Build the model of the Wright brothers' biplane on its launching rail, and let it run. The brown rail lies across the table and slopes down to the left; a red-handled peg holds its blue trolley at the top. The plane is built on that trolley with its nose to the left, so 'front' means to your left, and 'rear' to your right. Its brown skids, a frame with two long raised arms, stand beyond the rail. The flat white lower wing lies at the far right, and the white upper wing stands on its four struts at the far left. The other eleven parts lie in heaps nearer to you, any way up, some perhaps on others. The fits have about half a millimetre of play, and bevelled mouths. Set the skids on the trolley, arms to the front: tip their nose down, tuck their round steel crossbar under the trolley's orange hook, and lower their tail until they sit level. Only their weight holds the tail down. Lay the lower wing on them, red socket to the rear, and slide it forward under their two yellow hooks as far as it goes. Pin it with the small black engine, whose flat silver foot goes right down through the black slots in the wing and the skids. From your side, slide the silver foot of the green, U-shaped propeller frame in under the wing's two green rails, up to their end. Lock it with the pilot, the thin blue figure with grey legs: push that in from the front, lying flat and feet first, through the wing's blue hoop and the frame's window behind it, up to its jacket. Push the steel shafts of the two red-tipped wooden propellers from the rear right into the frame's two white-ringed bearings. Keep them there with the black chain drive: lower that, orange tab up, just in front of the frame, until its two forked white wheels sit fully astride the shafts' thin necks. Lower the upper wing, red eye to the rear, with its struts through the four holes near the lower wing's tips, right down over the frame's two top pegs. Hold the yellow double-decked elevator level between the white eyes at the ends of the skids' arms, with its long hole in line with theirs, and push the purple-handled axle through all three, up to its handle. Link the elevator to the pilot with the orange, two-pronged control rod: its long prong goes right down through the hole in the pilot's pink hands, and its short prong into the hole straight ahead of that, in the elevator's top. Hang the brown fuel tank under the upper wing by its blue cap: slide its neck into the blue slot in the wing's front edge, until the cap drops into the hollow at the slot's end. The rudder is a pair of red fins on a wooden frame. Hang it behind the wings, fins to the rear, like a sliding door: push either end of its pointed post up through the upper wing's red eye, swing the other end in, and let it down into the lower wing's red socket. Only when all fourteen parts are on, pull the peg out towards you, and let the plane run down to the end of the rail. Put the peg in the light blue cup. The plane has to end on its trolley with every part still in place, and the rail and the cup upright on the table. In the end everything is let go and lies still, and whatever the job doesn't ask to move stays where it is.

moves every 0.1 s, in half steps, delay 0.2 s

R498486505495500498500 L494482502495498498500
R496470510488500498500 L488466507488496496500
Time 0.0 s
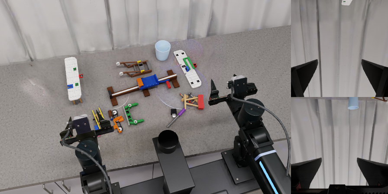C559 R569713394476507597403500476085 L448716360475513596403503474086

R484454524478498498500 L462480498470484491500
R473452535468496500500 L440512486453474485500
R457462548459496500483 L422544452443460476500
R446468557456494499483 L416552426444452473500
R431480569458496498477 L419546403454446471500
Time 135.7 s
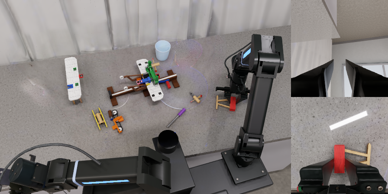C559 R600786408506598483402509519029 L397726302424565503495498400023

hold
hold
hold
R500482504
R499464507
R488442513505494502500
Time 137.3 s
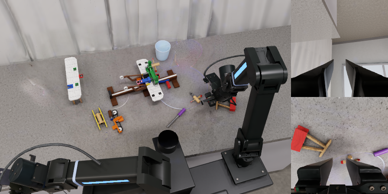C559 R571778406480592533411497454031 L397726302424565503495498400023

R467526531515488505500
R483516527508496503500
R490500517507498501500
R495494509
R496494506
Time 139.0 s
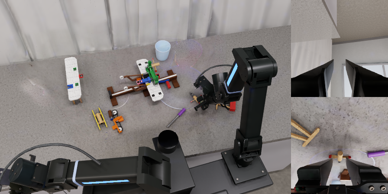C559 R563782411473587541417501444031 L397726302424565503495498400023

R497532503492502497500
R500528504
R497522510
R499512509
R502506506
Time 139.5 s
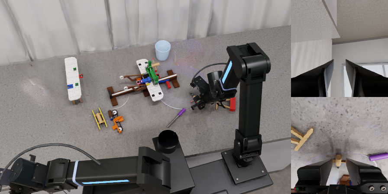C559 R561787413473590536417498444031 L397726302424565503495498400023

R503502503
R504502500
R504502500501500497470
R504502500501500497470
R504502498499500498484
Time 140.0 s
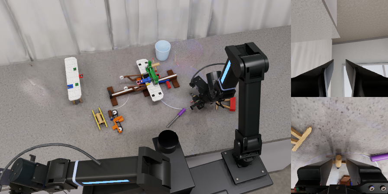C559 R561788413474589536417498444024 L397726302424565503495498400023

R504502498500500500488
R501502497500500500488
R501502497500500500488
R501488497
R502474499
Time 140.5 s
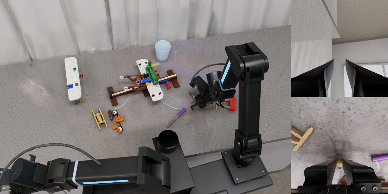C559 R561788414474589537417499444013 L397726302424565503495498400023

R500456500
R500448500
R501468497
R500490496
hold
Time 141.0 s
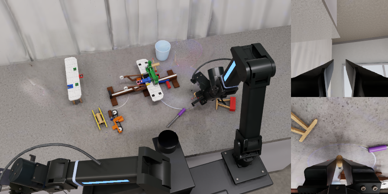C559 R561780414474589537417499444013 L397726302424565503495498400023

hold
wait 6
R492496512506484500490
R482492525513468499490
R467484540525446498490
R459480547534430499490
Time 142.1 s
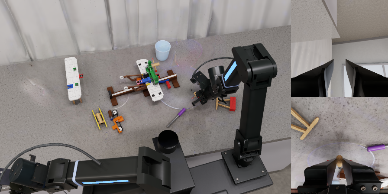C559 R561779414473589537420500440013 L397726302424565503495498400023

R452474552542422498490
R450472553548418495490
R449470549552418494490
R450468547555420492490
R448466541558424494490
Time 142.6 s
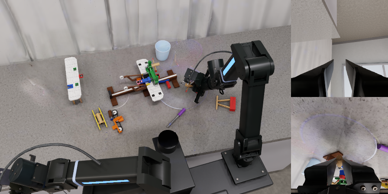C559 R550774427452577542469529410013 L397726302424565503495498400023

R444466536560426493490
R436470522555436492490
R429472512550446495490
R430484498530466499490
R437492489513484501490
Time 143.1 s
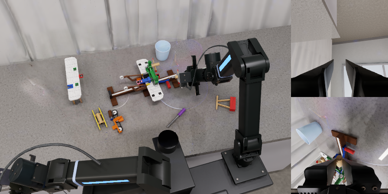C559 R539767435436564542514564425013 L397726302424565503495498400023

R463498489
R490502496
R503504501
hold
hold
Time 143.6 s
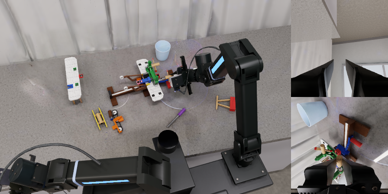C559 R529766433431560541523572434013 L397726302424565503495498400023

hold
R498504494497504503506
R496502491498506505500
R490502491
R487500495
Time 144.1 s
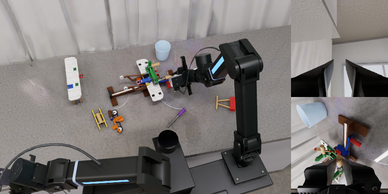C559 R529766433431560542521571433013 L397726302424565503495498400023

R485500495501498502500
R486500493
R484500493
R484500492
R486498493
